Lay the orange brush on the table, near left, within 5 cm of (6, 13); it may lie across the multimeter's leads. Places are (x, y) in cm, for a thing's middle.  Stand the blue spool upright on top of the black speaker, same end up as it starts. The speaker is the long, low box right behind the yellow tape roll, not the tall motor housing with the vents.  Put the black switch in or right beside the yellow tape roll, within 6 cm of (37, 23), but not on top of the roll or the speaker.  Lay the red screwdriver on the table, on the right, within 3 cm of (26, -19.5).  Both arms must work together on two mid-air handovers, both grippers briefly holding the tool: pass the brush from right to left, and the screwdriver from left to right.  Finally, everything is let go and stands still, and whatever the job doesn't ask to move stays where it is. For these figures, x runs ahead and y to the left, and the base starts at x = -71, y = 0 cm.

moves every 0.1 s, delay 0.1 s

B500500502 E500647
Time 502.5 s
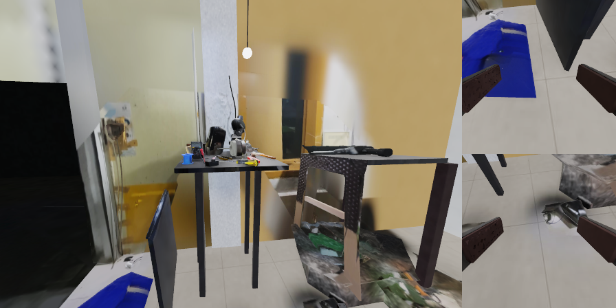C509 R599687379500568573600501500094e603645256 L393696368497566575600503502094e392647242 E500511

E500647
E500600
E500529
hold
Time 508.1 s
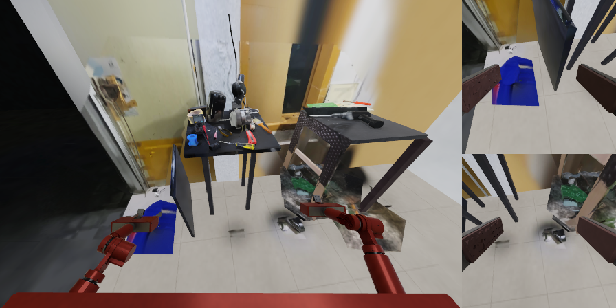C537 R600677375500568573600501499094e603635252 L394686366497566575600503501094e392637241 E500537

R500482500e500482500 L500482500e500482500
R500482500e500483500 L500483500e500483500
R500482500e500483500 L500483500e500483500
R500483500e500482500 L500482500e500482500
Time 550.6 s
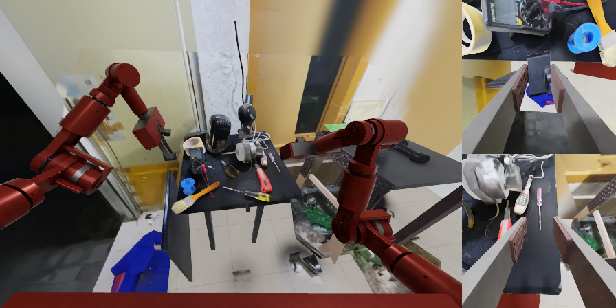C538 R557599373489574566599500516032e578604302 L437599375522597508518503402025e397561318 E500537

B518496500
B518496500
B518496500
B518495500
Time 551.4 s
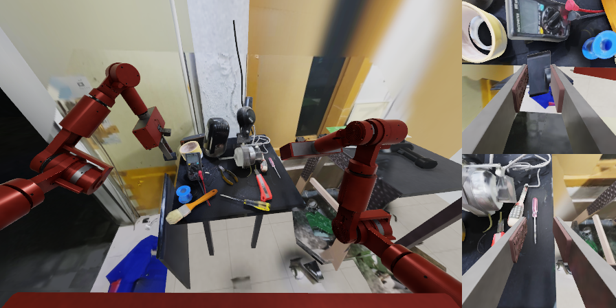C538 R564603370491574566599500513032e582608298 L444603375522597507515503401025e402564320 E500537

B518496500
B518495500
B518495500
B518495500
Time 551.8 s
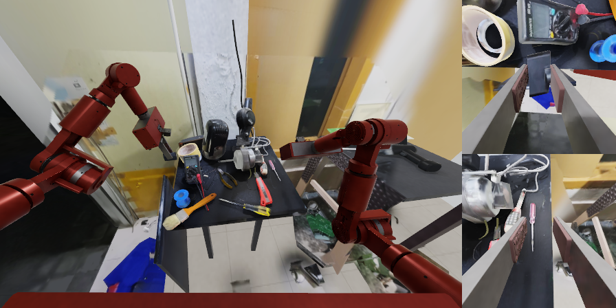C538 R558599373491574566599500513032e578604301 L438599377522597507516503401025e397561321 E500537

B517496500
B517496500
B517496500
B518496500
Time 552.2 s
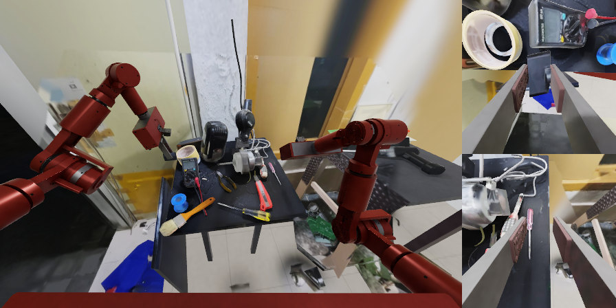C538 R557600372489574566599500516032e579605301 L437600373522597508519503402025e398562317 E500537

B518495500
B518495500
B518495500
B518496500
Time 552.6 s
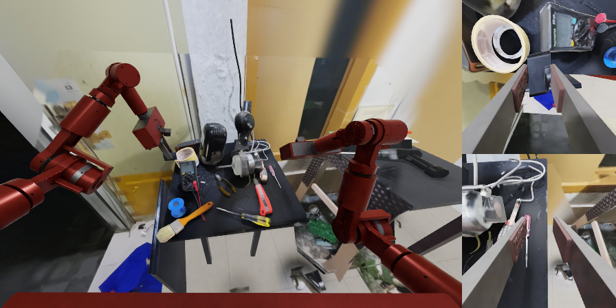C538 R559598375489574566599500516032e580603303 L438598376522597508518503402025e399560319 E500537

B518496500
B518496500
B518496500
B518495500
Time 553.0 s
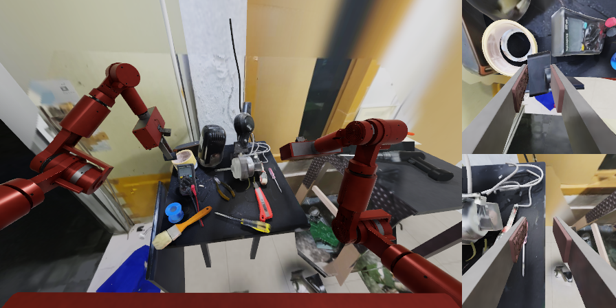C538 R558598374489574566599500516032e579603303 L438598375522597508519503402025e398560318 E500537

B518495500
B518495500
B518496500
B518496500
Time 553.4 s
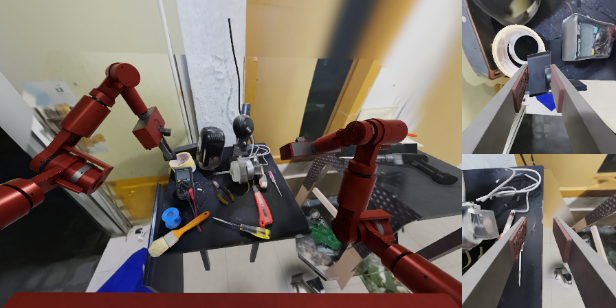C537 R559600374489574566599500515032e580605303 L439600376522597507518503402025e399561319 E500537

B518496500
B518495500
B518495500
B518495500
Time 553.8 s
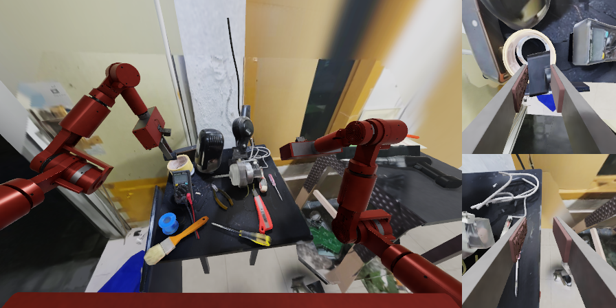C538 R557603369490574566599500515032e577607297 L437602371522597507518503402025e397564315 E500537

B518496500
B518496500
B517496500
B517496500
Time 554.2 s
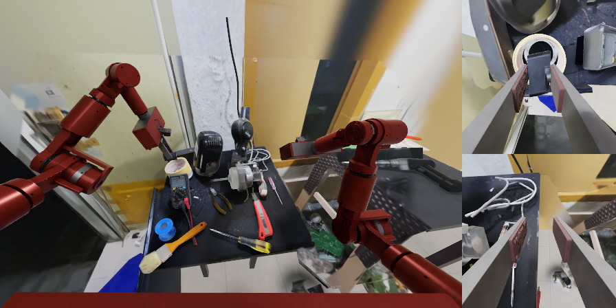C539 R560603372489574566599500517032e582607300 L440602372522597508519503402025e401564315 E500537

B517495500
B513496500
B508497500
hold
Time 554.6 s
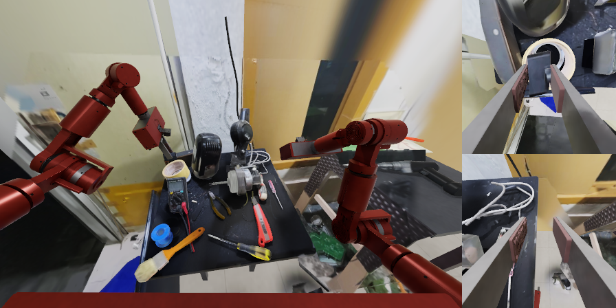C538 R561600368489574566599500516032e582605296 L441600369522597508519503402025e401562312 E500537

hold
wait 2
L501508494
L502515488
L502524490501500500490
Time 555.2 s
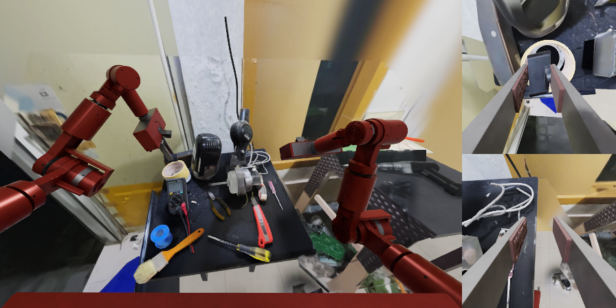C538 R561600368489574566599500516032e582605296 L442602367522597508518504402025e401565311 E500537

L502531494
L503532497e505530495
L504530500e508526495
L504523500
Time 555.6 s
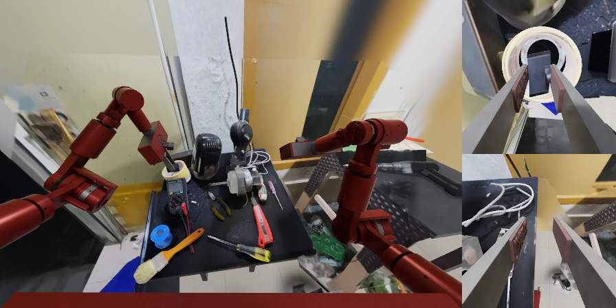C538 R561600368489574566599500516032e582605296 L442614365522597509519504402025e400577310 E500537

L503515500
L503512500
L502511500
L501506500500500500514
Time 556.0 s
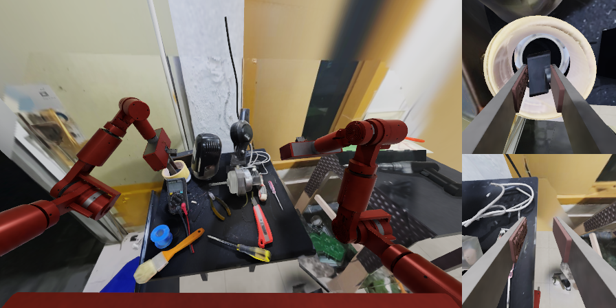C538 R561600368489574566599500516032e582605296 L443621365522597508519504402025e401581309 E500537

L500501500500500500512
L500500500500500500506
hold
hold
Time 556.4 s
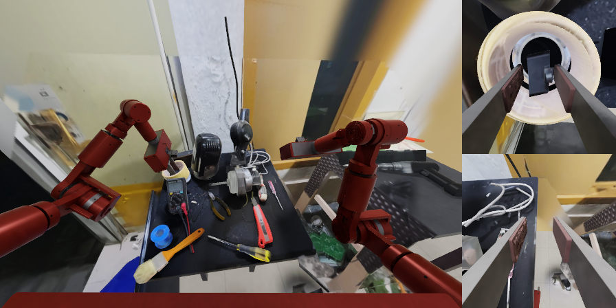C538 R561600368489574566599500516032e582605296 L443622365522597508519504402037e401582308 E500537

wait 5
L498492500
L497483500
L495469500
L493458500
L498461488499505498500
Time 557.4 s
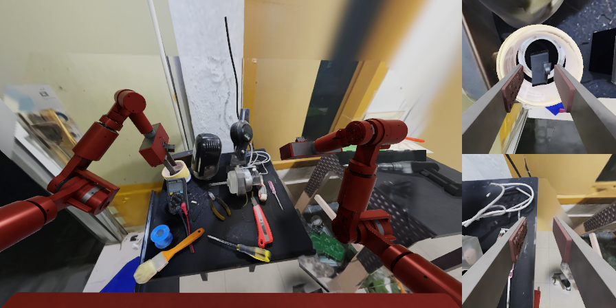C538 R561600368489574566599500516032e582605296 L442612364522597508518504402037e401577310 E500537

L503468474499510496500
L506486458498516495510e503517497
L509501446498520494511e504533493
L509507442497521493511
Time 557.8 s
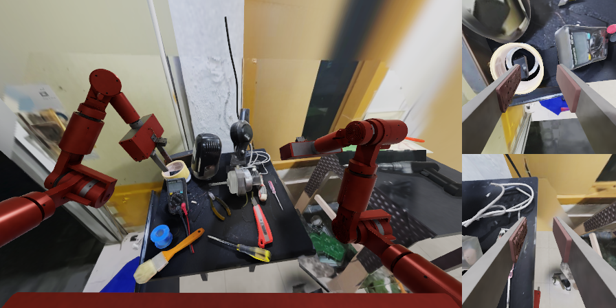C538 R561600368489574566599500516032e582605296 L444601347530595500496502400047e401578309 E500537

L509507441497522493508
L509507441497522493510
L509507442497522492508e491523490
L508510443497522492510e483521489
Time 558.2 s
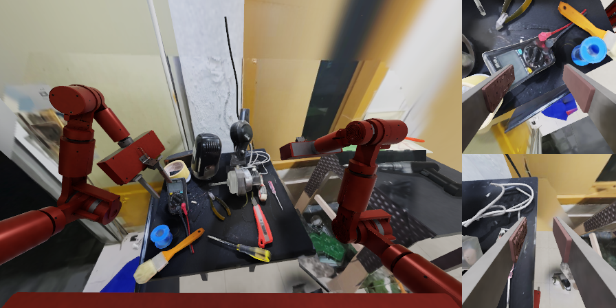C538 R563601371490574566599500515032e583606300 L450605327538591484462500408062e403592310 E500537

L507513444497521493508
L506517454499512496500
L504520464e477519492
L502517476e449498502
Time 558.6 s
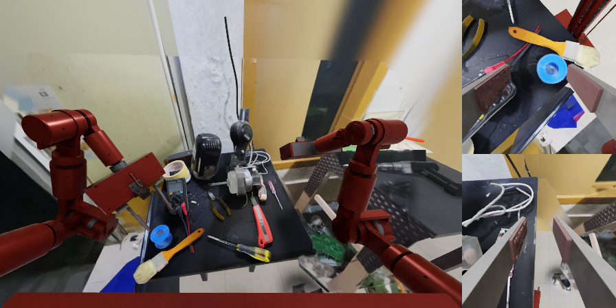C538 R563601371490574566599500515032e583606300 L452611308540588475445501416069e397599306 E500537

L499515486
L498509495e455473501
R500497499 L496503500e494497500
R500494499e500495500 Le506505499
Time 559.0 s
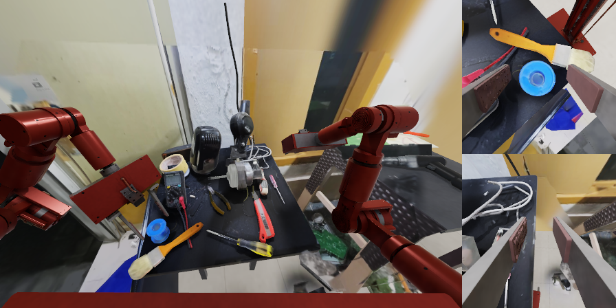C538 R557594376489574566599500516032e577600308 L447607305540588475446501416069e369582308 E500537

R500491500e500492499 Le507504499
R500492499e501493499 Le507504499
R500495499e501495498 Le507504499
R500497500e501497497 Le507504499
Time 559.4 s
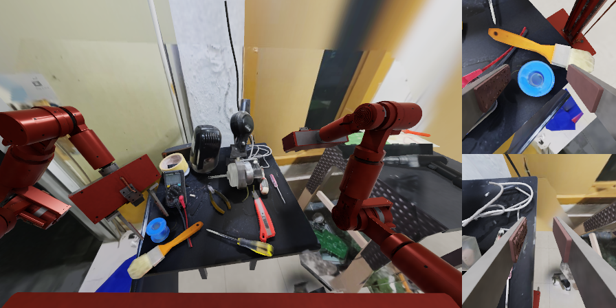C538 R561591372489574566599500516032e582597305 L451605302540588475445501416069e373580306 E500537

R500498500 Le507504499
Re501499496 Le507504499
Re501499495 Le507504499
Re502499495 Le507504499
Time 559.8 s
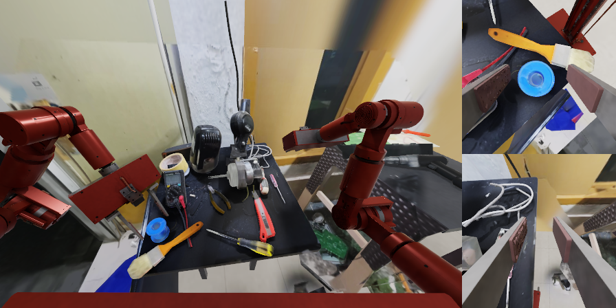C538 R561591372489574566599500516032e581597305 L451605302540588475445501416069e373580306 E500537

L501506501
L501510502
L500512502
L500513502
L499512502
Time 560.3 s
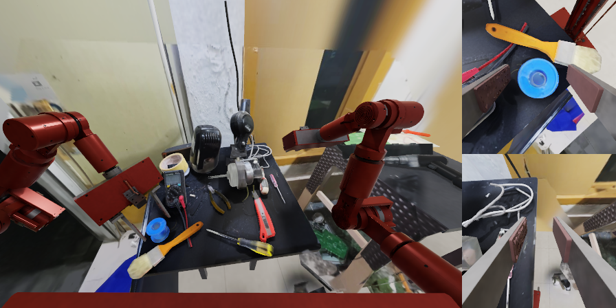C538 R561590372489574566599500516032e581597306 L452609302540588475445501416069e370580305 E500537

L500510501500499501500
L500505500500500501460
L500501500500500500460e505507501
L500500501500500500460e506509501
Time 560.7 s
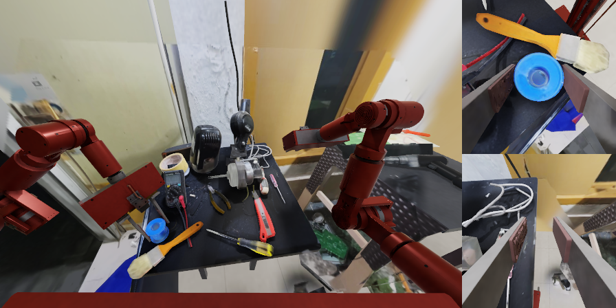C538 R561590372489574566599500516032e581597306 L452612303539589475446500416052e369579304 E500537

L500501500500500500460
L500501500500500500460
L500501500500500500460
hold
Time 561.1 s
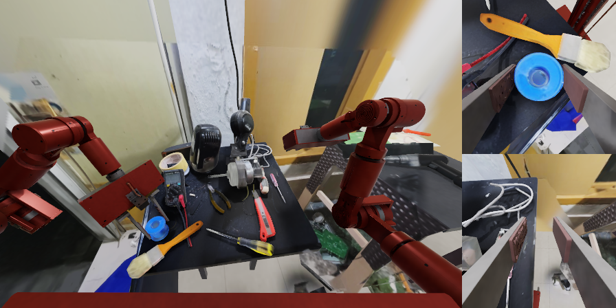C538 R561590372489574566599500516032e581596306 L452611303539589475446500416052e370579304 E500537

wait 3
L500492501
L500484503500498500490
L500471506500496500490
L499461508500495500490
L498464518501489499490
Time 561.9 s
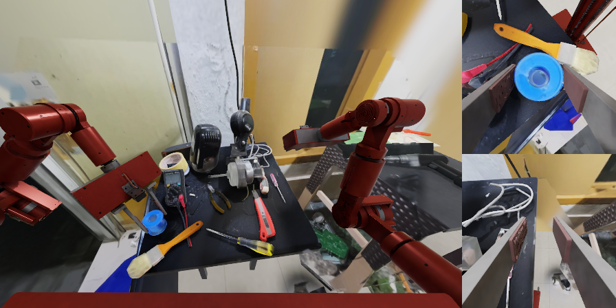C538 R561590372489574566599500516032e581596306 L451599305540588477451500413052e370573306 E500537

L497471525501483500490e504490503
L496481529500479500490e505500502
L497490531500477499490
L496494533500476500490
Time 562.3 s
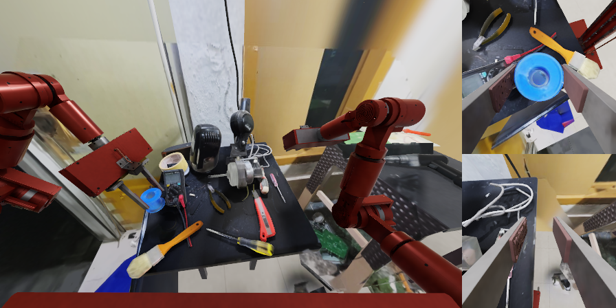C538 R561590372489574566599500516032e581596306 L450591315545588488475500403052e371569307 E500537

L496495534500477500490
L496496534500477500490e507506503
L496497533501476500490e511509505
L497497534501476500490
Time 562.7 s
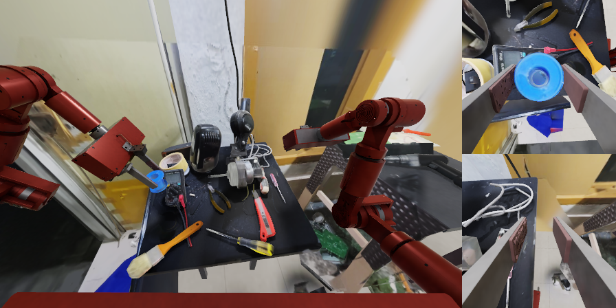C538 R561590372489574566599500516032e581596306 L448588331547588506512500401052e371568307 E500537

L496497535500476500490
L496499537500477500490
L496499539500477500490e519505508
L496499539500476500490e524508509
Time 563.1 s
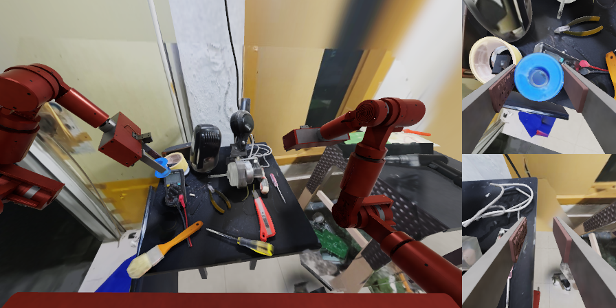C538 R561590372489574566599500516032e581596306 L446587349540588525552501414052e375568309 E500537

L497499538501476500490
L496501539500477500490
L496501539500478500490
L494501547500481501490e528500508
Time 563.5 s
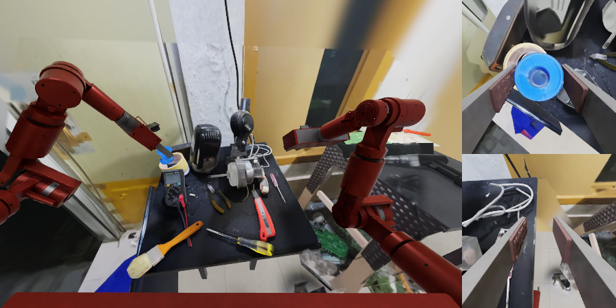C538 R561590372489574566599500516032e581596306 L444588364530588535576500435052e383568312 E500537

L492501554500484501490e533498508
L493504547500487500490
L494507539501489500490
L497510524501494500490
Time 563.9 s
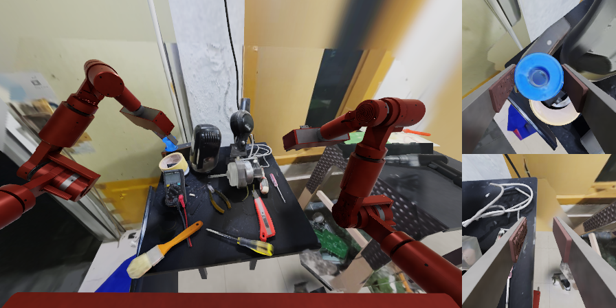C538 R561590372489574566599500516032e581596306 L441589385521589541589500455052e393566315 E500537

L500512512e512511501
L500507505e511510501
L501503500
L500501500
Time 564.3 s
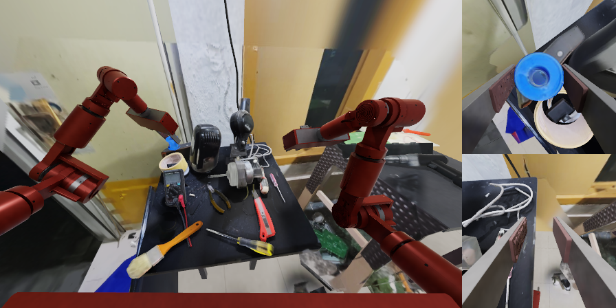C538 R561590372489574566599500516032e581596306 L441593390520588543591500458052e397568315 E500537

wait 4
L500502501
L500504501
L500505501
L500505502
L500504502e510508500
L500504500e511509500
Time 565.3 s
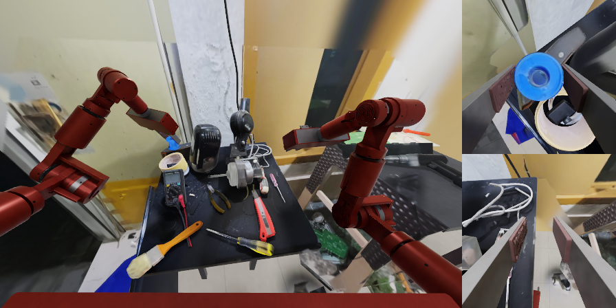C538 R561590372489574566599500516032e581596306 L440593391520588543591501458052e397569315 E500537

L501505499
L500504500
L500504500
L500505500
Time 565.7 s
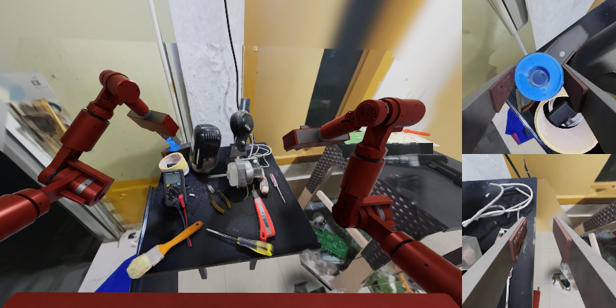C538 R561590372489574566599500516032e581596306 L441595391520588543591501458052e399571315 E500537

L500500500
L500500500
hold
hold
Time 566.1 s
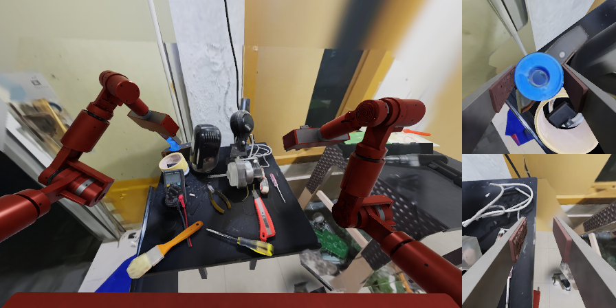C538 R561590372489574566599500516032e581596306 L441595391520588544591501457052e399572315 E500537

L500501500500500500521
L500501500500500500521
L500501500500500500514
hold
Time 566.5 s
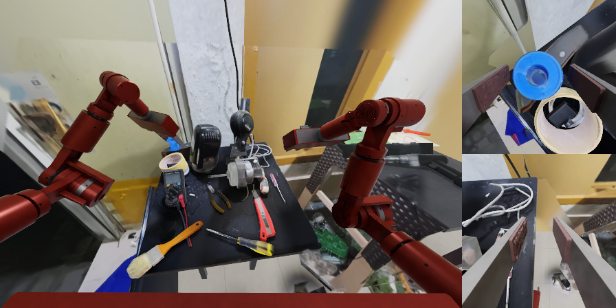C538 R561590372489574566599500516032e581596306 L441595391520588543591500457072e399572315 E500537

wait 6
L498493496
L497487493
L494480486
L492474479
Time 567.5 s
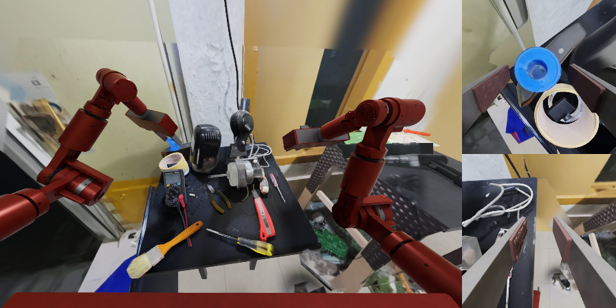C538 R561590372489574566599500516032e581596306 L440592388520588543590501457072e399571315 E500537

L491476476e503499500
L491480475e505503500
L495487481
L497492488
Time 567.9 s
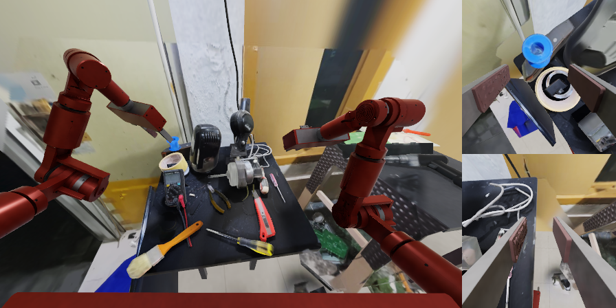C538 R561590372489574566599500516032e581596306 L436582378519588543591501458072e398570315 E500537

L498496495
hold
hold
hold
